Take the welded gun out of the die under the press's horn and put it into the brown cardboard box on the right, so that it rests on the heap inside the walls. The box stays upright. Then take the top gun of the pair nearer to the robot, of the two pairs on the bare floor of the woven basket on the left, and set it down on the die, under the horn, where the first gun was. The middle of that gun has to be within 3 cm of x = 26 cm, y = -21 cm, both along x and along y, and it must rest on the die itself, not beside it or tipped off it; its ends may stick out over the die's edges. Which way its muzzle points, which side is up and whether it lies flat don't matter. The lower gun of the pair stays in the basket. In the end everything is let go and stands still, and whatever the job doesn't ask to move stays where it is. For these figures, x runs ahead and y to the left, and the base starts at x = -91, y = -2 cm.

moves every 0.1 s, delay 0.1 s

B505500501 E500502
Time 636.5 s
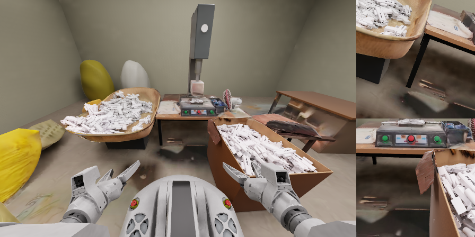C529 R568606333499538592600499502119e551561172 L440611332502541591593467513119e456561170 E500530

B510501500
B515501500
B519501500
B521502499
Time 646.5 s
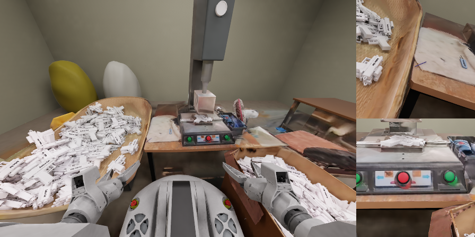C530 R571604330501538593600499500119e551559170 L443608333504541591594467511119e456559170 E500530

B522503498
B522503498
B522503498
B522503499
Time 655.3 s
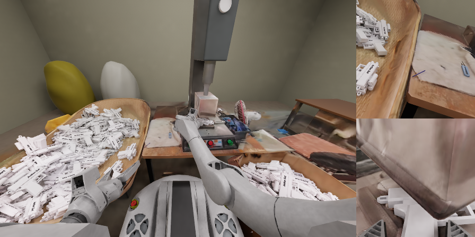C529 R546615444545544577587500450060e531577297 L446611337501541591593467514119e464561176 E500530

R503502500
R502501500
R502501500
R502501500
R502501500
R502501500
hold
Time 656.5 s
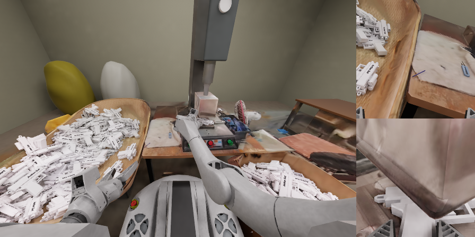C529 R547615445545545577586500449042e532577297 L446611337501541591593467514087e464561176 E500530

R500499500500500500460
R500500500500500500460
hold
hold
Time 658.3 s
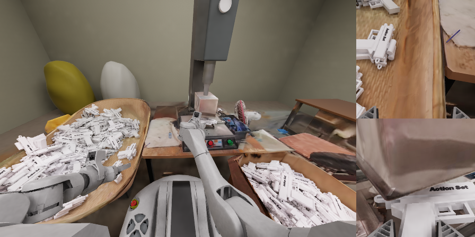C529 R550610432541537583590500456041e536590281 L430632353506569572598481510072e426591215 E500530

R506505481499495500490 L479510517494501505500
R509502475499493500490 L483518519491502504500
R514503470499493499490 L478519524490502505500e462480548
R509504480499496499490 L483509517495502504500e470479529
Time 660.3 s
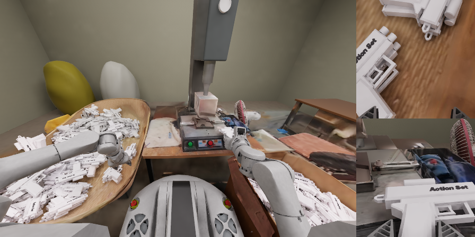C530 R585610389525538589597494476041e563605238 L410662371486593533590499543072e384545278 E500530

R515506483498499499490 L495479523506491501500
R520507478497499498490 L498495507502489501500
R524508474497500498490 L497486515505487501500
R514507482 L499478523506492501500
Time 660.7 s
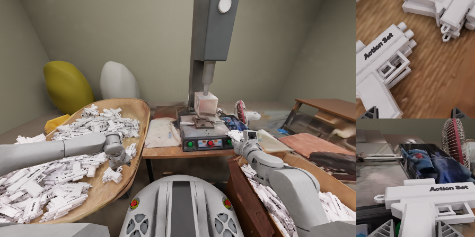C530 R596611380526540588597490476041e569603230 L407663371478592531582501557072e386536287 E500530

R514508482497501499490 L501483517505492500500
R519508477496502498490 L500495503503490501500
R522511473494503498490 L500495502504489501500
R513510481496501499490 L503489510505493501500
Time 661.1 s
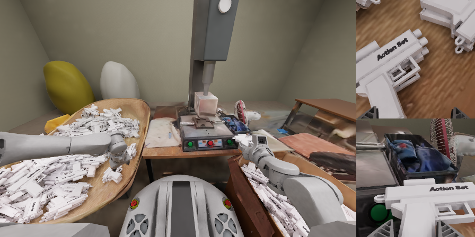C530 R603613373529542586596487474041e571602225 L406662371473591531575500566072e389531294 E500530

R512511481496503498490e503497490 L501495501503493501500e510490515
R517513475494505498490 L500500494503490501500
R520514472493506497490 L500497498505489502500
R512510481495504498490 L501500495502493501500e512493515
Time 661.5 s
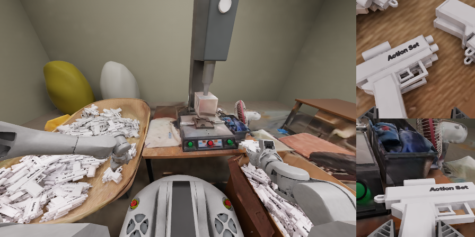C530 R610617365535547581594482470041e571601222 L404662369466589530565499576072e392528299 E500530

R512514481494505498490 L501498497502494501500
R517520477493507498490 L500497496503492501500
R517521476493507498490e498498494 L498503487502491502500
R509515484495504499490e502498494 L499503490501495501500
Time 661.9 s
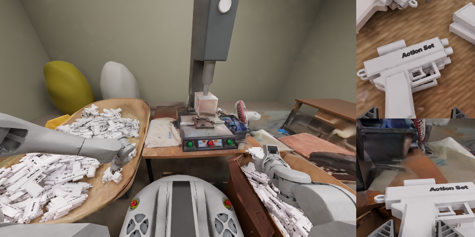C530 R617622357543552574590477463041e570601221 L403663366461587529556498583072e396527304 E500530

R504517490496502499490 L501500496501497501500
R504520492497502499490 L500501496501497501500e511493511
R501521493497502499490 L501501496e512492511
R501517494497502499490 L503495505502499500500
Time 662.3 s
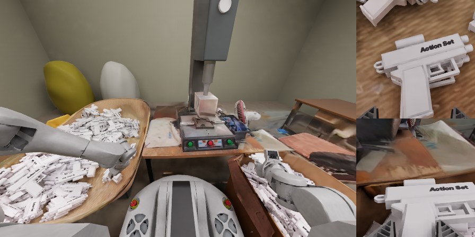C530 R620629353547555569588473461041e570600219 L402665361458587527552499586072e399528307 E500530

R500513496 L502497502
R499510498498501500490 L502500499
R498510498 L502500499e511491509
R497508500e506499498 Le513489511
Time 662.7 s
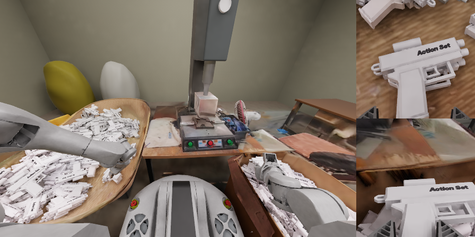C530 R621634351549556567587472460041e569600218 L402665361457586527550498586072e401526308 E500530

R497507500e508498497 L504494509
R497508499 L503497504
R496508499
R495508499499500501490
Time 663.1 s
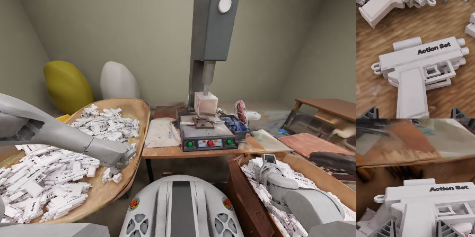C530 R622636351550556566587471459041e571600218 L402664362457586528551497586072e404523311 E500530

R495506500 Le506496504
R496503500 Le506496504
R496502500e504500500 L502497504
R497502500e504500500 L501499502
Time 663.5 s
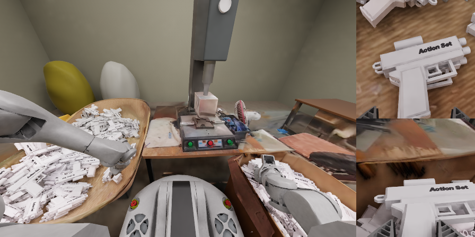C530 R621637351550557566587472459041e571600218 L402664362457586527551498586072e405522311 E500530

R496502500
R496502499
R496502499
R496502500
R496502500
R496502500
R496502500
R496502500
R496502500
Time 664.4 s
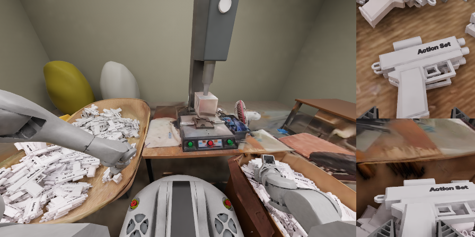C530 R621637351550557566587471459041e571600218 L402664362458586528551497586072e405522311 E500530

R498501499
hold
R499503500
R500505500
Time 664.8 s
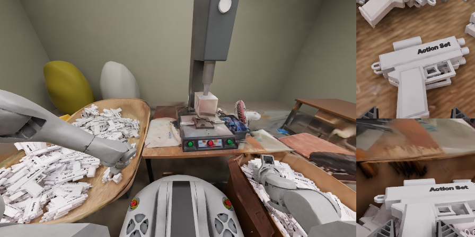C530 R620637351549557566587472459041e571600218 L402664362458586528551497586072e405522311 E500530

R501505499
R500504499
R500505500
R501505500
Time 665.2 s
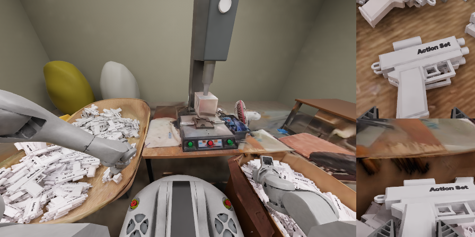C530 R620639352549557566587472459041e572599217 L402664362458586528551497586072e405522311 E500530

R502505500
R501504499e507498498
R501504499e507498498
R501505500
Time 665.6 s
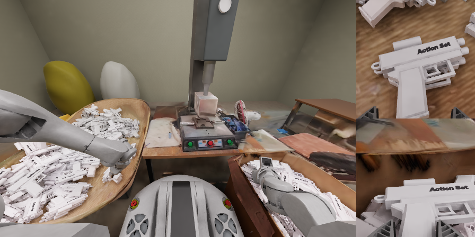C530 R621641352549557566587472459041e573599216 L402664362458586528551497586072e405522311 E500530

R500506500
R500505500
R500505499
R500506499
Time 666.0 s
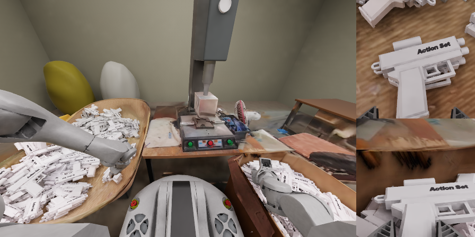C530 R621643352549557566587472459041e574599216 L402664362458586528551497586072e405522311 E500530

R500500500
R500500500
hold
hold
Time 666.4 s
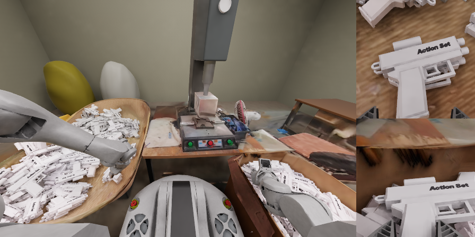C530 R620644352549557566587472460040e574599216 L402664362458586528551497586072e405523312 E500530

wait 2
R501499501501500500526 L497505501501498501500
R500499501501500500526 L494510503501496502500
R501500499500500500524 L489519502501495504500
R501501498 L486525503502494505500
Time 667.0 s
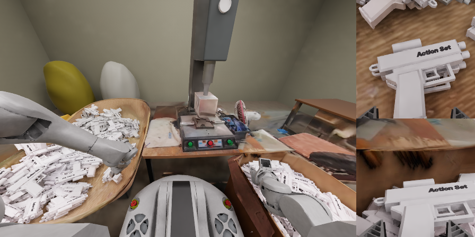C530 R620643352549557566587472459064e573599215 L400667365454584528547497588072e408526313 E500530

R499495495 L488526500501495503500
R497490492 L491524498500496502500
R497480489 L492520498500497501500
R497475488501500500500 L494516498e501518497
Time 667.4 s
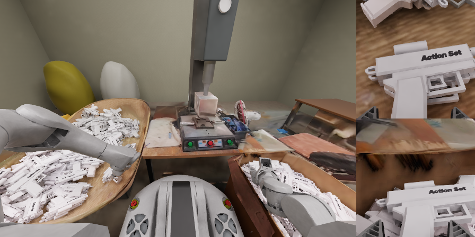C530 R619640351549557567587472460064e573598215 L397674366450583526542496591072e412534315 E500530

R498482491 L496511497499499501500
R501486493501500500500 L496506495
R503484494502499501500 L499502497
R502485495
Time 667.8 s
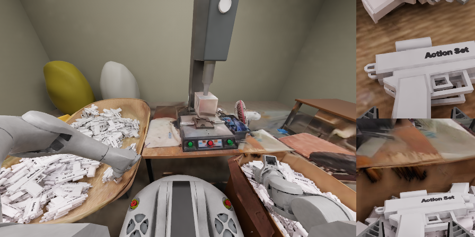C530 R618632349548555568588474459064e572598213 L396678366449582525541497591072e412538315 E500530

R502489496501500500500
R502491497502500500500e506496494
R502494497e508496494
R503494497
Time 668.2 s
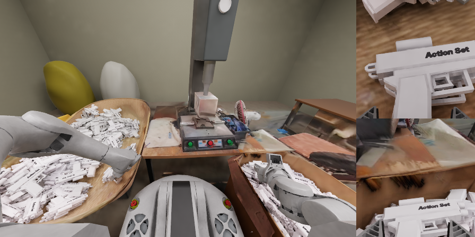C530 R618628348547554570588476460064e573597211 L396678366449582525541497591072e412538315 E500530

R503494498
R503495498500500500500
R503494499501499500500
R502494499e506496495
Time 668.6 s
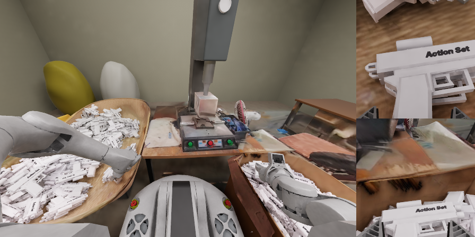C530 R619625347546553571588476460064e575596210 L396678366449582525541497591072e412538315 E500530

R502494498
R503496498
R502499498
R502500498
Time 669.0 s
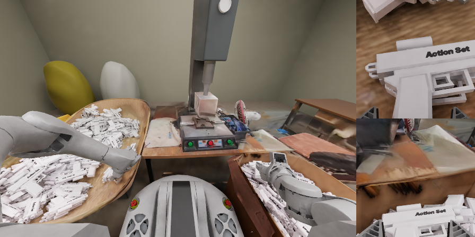C530 R619624347546553571589476460064e576596209 L396678366449582525541497591072e412538315 E500530

R502500498
R502500498
R502499498
R502499499
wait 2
L500500500500500500460
L500500500500500500460
L500500500500500500460
L500500500500500500460
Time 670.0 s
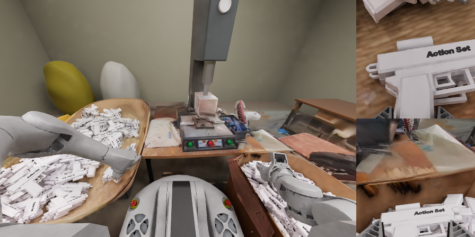C530 R619624347546553571589476460064e576595209 L396678366449582525541497591042e412538315 E500530

L500500500500500500460
L500500500500500500460
L501492501500502500490
L501484502500504500490
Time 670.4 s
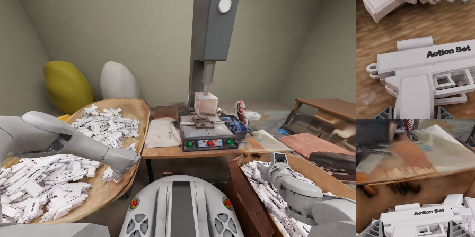C530 R619624347546553571589476460064e576596209 L396677365449582525542498591042e411536314 E500530

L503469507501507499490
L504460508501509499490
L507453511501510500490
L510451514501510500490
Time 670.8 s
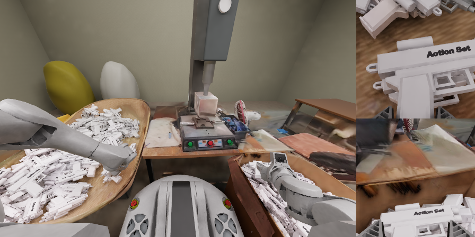C530 R619624347546553571589476460064e576596209 L396664365452582531552499585042e406525312 E500530

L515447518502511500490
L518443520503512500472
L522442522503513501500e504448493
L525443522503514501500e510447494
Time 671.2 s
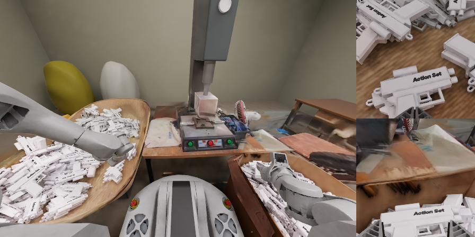C530 R619624347546553571589476460064e576596209 L401647369456582538564499577000e403512309 E500530

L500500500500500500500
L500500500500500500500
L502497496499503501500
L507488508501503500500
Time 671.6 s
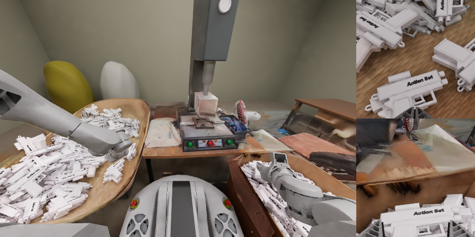C530 R619624347546553571589476460064e576596209 L404641371458581541569499573000e405504309 E500530

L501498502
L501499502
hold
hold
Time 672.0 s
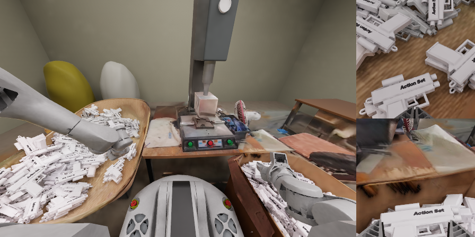C530 R619624347546553571589476460064e576596209 L405639372459581542570498571000e405503308 E500530

hold
hold
hold
hold
L498507499500498500540
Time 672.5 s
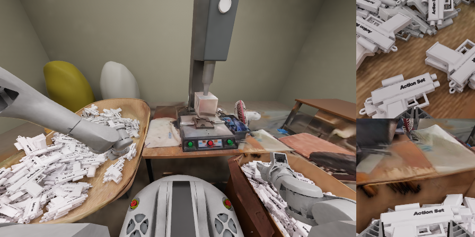C530 R619624347546553571589476460064e576596209 L405639372459581542570499572000e405503308 E500530

L496515498500497500540
L493527495500495500540
L493534495501494500538e512526514
L494528494500496500528e511519512
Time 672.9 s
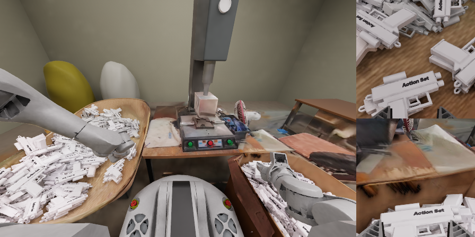C530 R619624347546553571589476460064e576596209 L403646372457581540566498575052e407508311 E500530

L495527496500496500512
L494531497501495500500
L492531493500495500500
L493531493500495500500
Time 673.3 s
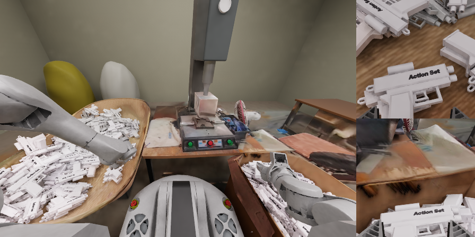C530 R619624347546553571589476460064e576596209 L401658370454581538560497580071e410518315 E500530

L493529496500495500500
L493528494499496500500
L496516496
L497514497500498500500
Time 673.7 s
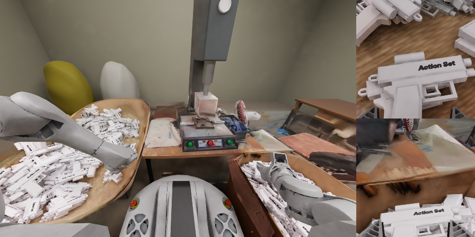C530 R619624347546553571589476460064e576596209 L398668369452581534555497583071e412527316 E500530

L497514500e499517498
L496514499500498501500e498517497
L495512497
L496510498500499500500
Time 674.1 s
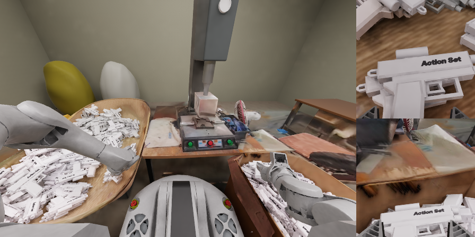C530 R619624347546553571589476460064e576596209 L397672369451580533553497585071e412532316 E500530

L498507501
L498506501
L498506501500499500500
L499506501
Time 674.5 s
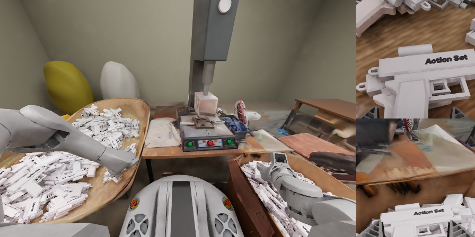C530 R619624347546553571589476460064e576596209 L396675369450580533552497585071e412535316 E500530

L499506500
L500505500
L500503500
hold
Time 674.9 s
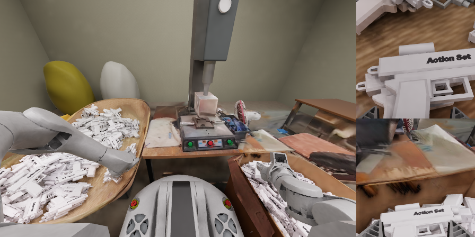C530 R619624347546553571589476460064e576596209 L395677369450580532551497586071e413536316 E500530

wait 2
L501502499
L500503497500499500500
L500503496
L500502497
